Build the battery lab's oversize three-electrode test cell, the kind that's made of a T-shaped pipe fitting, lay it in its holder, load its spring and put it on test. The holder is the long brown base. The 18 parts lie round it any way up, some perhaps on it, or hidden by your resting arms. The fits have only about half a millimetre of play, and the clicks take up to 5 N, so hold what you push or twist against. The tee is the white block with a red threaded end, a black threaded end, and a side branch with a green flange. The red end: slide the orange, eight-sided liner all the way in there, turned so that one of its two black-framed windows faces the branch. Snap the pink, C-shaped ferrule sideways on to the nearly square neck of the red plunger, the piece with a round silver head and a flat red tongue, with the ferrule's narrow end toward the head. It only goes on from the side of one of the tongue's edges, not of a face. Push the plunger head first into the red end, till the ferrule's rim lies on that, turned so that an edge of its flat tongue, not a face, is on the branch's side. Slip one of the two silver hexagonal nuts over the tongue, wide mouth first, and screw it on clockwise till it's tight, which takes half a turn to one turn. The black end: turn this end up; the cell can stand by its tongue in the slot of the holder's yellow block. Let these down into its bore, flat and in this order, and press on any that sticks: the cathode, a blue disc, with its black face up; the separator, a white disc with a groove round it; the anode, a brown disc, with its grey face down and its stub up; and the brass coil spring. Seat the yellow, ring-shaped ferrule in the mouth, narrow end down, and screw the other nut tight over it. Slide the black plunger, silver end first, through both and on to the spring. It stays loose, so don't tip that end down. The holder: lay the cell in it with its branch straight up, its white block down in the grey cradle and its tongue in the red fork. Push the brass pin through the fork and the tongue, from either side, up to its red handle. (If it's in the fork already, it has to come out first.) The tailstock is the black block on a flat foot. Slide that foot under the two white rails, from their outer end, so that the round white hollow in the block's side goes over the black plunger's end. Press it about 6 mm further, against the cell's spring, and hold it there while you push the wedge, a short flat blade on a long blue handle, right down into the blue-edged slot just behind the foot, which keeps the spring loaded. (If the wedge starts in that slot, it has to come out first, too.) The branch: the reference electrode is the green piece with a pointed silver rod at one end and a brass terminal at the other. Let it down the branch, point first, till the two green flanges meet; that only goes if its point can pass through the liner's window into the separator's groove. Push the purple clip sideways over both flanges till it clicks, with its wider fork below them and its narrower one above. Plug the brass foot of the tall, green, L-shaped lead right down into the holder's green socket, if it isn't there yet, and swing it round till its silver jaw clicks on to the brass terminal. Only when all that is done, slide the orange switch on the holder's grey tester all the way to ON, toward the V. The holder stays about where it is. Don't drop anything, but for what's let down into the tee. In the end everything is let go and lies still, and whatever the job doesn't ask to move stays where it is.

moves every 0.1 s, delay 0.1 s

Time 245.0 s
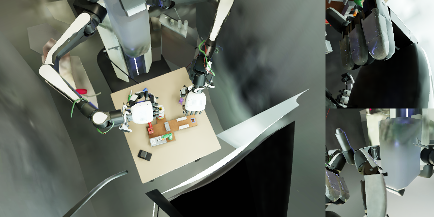C574 R484793348522500598402503522014 L526831354422562510508526404034

R527520489519502500490
R525526491517502501490
R521527493514502501490
R517525495512501501490
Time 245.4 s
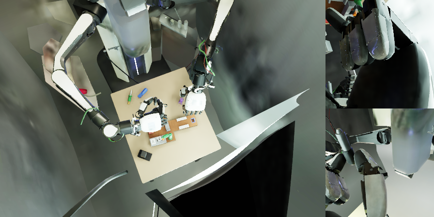C574 R493799343526476594404499526014 L526831354422562510508526404034

R511516497507500501490
R506514499503499501490
R503513500503499500490
R502512500
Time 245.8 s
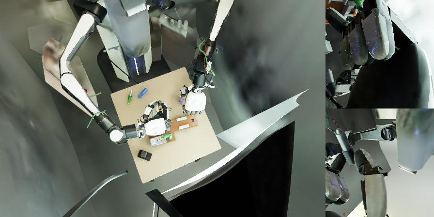C574 R497805342526468591404496527014 L526831354422562510508526404034

R502513500
R502509500502500500490
R502508500
R501508500
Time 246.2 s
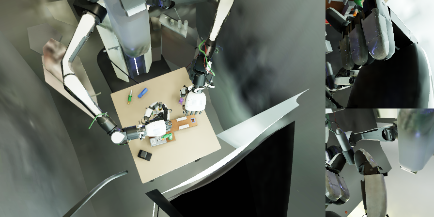C574 R498809341527467590404496527014 L526831354422562510508526404034

R501509500
R500506500
R500503501
hold
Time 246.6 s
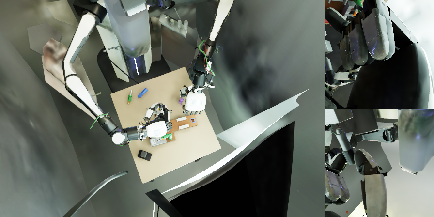C574 R498811341527466590404495527014 L526831354422562510508526404034

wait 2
R498503501505500498490
R496506501508500496490
R497511501505500498490
R499512501
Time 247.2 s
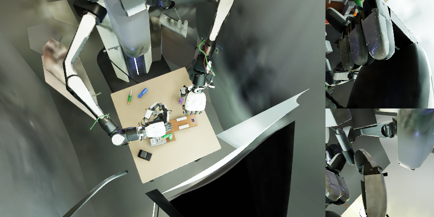C574 R497812341526460588404497527014 L526831354422562510508526404034

R500510501
R500508500
R500505500
R500506500
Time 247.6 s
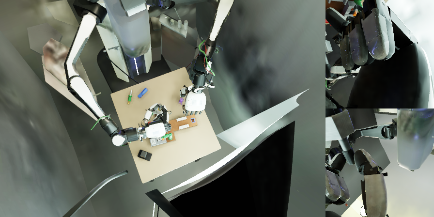C574 R497816341526459588404497527014 L526831354422562510508526404034

R500507500
R500505500
R500506500
R500506500
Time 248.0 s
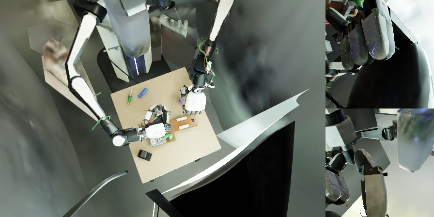C574 R497818341526459588404497527014 L526831354422562510508526404034

R500505500
R500503501
hold
hold
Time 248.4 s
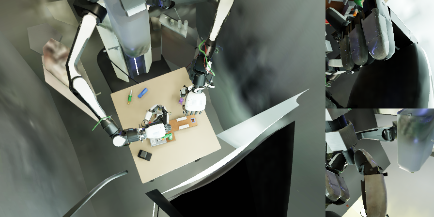C574 R497819341526459588404497527014 L526831354422562510508526404034

hold
R500500500500500500520
R500500500500500500520
R496490488498505501514
R491481476495510502510
R487481474495514506507
